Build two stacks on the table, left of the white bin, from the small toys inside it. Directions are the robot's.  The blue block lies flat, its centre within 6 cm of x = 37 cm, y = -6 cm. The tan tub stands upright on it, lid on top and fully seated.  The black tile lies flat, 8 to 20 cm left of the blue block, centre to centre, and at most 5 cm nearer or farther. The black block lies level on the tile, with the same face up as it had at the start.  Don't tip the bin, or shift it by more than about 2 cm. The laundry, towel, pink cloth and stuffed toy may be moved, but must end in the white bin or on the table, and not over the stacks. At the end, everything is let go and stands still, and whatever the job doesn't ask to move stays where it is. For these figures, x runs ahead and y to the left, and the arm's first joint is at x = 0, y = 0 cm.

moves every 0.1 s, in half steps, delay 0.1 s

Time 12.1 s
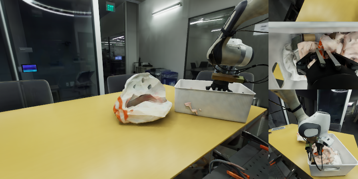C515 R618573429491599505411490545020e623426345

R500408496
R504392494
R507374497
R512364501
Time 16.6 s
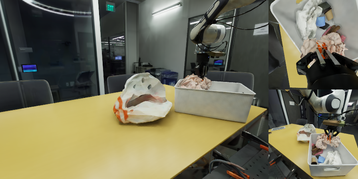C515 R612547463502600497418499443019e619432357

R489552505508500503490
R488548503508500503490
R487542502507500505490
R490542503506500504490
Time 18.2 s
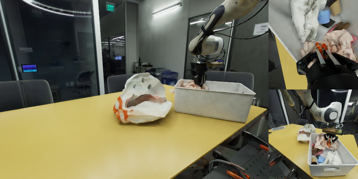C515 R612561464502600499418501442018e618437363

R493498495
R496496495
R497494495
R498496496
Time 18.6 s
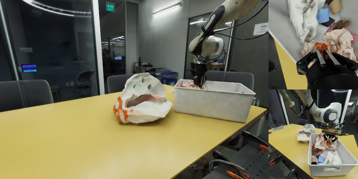C515 R611561464500600500418500443018e618436363

R499496498
hold
hold
hold
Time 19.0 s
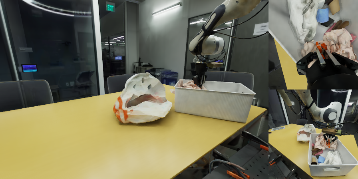C515 R611561464500600500418500443018e618436362

hold
R502502499500500500540
R502500499500500500540
R502500499500500500540
R501500502500500500540
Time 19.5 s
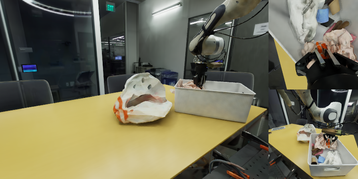C515 R611561464500600500418500443032e618436362

R501500502500500500540
R500500500500500500532
R500458500500496500523
R500418500500492500514
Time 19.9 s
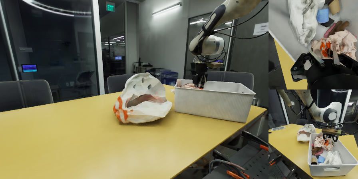C515 R611560464500600500418500442072e619435361

R500400496499478498505
R504396489497464499500
R512416479496456497500
R519436471497452495500
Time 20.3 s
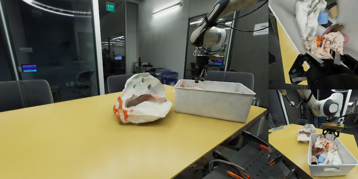C515 R610548464498600502426500433078e620432356

R529462455497450495500
R538478440497448493500
R543490424497446493500
R546494416497446493500
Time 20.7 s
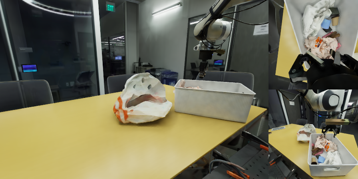C515 R612541459497600501445499417078e622428350

R547496413499446494500
R547498413501448493500
R544502421504448494500
R542506426504446494500
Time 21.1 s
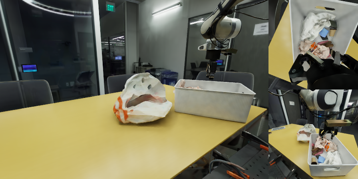C515 R618541447497600498469498405078e624424341

R539514434504446494500
R538518442505446496500
R534526450505446496500
R534532455505448496500
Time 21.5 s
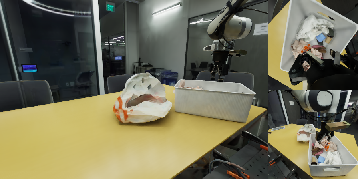C515 R622544438497600498496498400078e626422334

R531540463506448495500
R530546470506448495500
R527554478504446494500
R523558484504446494500
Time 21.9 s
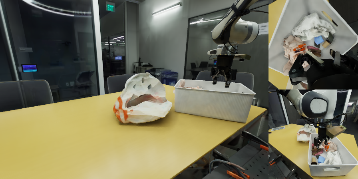C515 R624550431497600499523499403078e627421332

R522568494504446494500
R519574502502448495500
R517562507502462495500
R515558513502476495500
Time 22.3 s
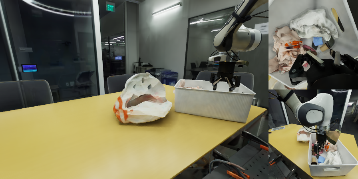C515 R625560428498600499549500413078e627422335

R514552515502486495500
R514548515501492497500
R513544514501494497500
R511540514
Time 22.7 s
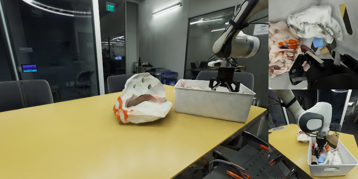C515 R626565428499600499554500416078e626423339

R510534515
R509532514
R509530514501498497500
R507528514
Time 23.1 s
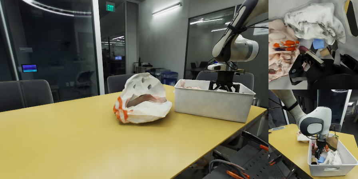C515 R626569428499600499555500416078e626425342

R507526514
R507520514
R507514514
R507510514
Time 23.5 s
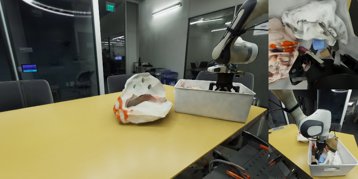C515 R627571428500600499555499417078e626425344

R505508515
R506508513
R506506513
R505504511
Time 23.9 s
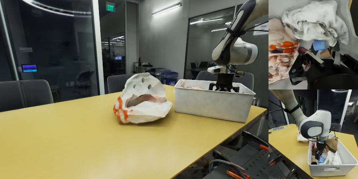C515 R627572429500600500555500417078e625426345

R502502508
hold
hold
hold
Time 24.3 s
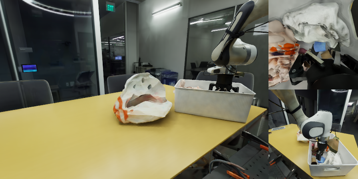C515 R628573430500600500555500417078e625426347

R498498496
hold
hold
hold
hold
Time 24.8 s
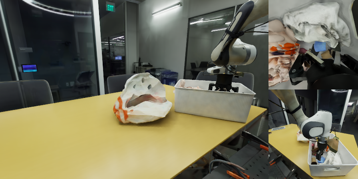C515 R627573431500600500556500417078e625427347

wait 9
R499504498500494500500
R500510500500490500500
R501510502501490502500
R499516503501490502500
R500522504501492502500
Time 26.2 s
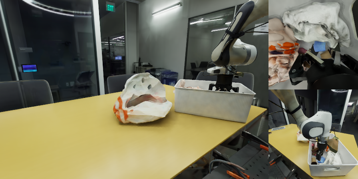C515 R627573430501600499558499419078e625427347

R501522506501494502500
R500526509
R500528509
R500526509
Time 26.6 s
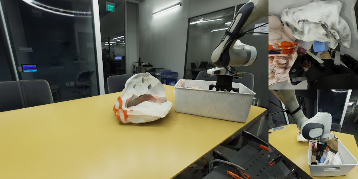C515 R627575429501600499559499420078e625427348

R500528509
R500530509
R499528512
R498528510
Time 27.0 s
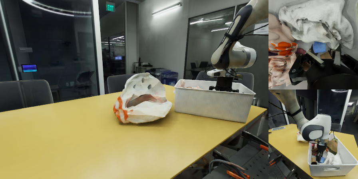C515 R628577429501600499560498420078e625428350

R498530510
R498526510
R497528508
R498528505
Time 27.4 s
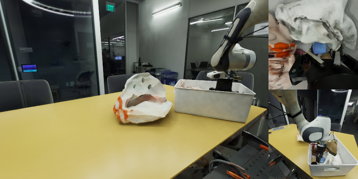C515 R628579429501600499560498420078e625429351

R498526505
R496522506
R496516506
R497514508
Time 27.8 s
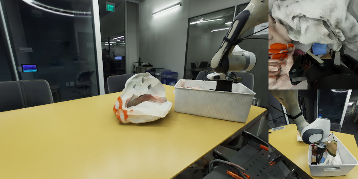C515 R628581429502600499560498420078e625429353

R497512508
R497512508
R496510506
R498508505
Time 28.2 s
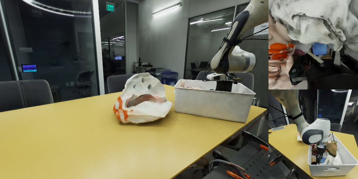C515 R628582429501600499560499420078e625430353

R498504505
R498500505
R498498505
R500498504
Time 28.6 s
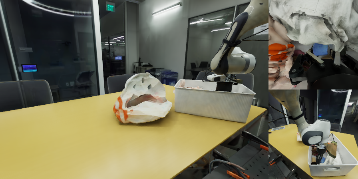C515 R628583429500600500560500420078e625430354

R500498504
R500498504
hold
hold
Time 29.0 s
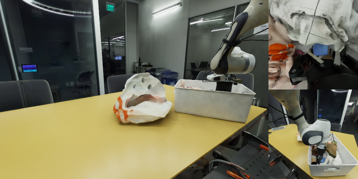C515 R628583430500600500560500420078e625430354

hold
hold
hold
R499500498500500500460
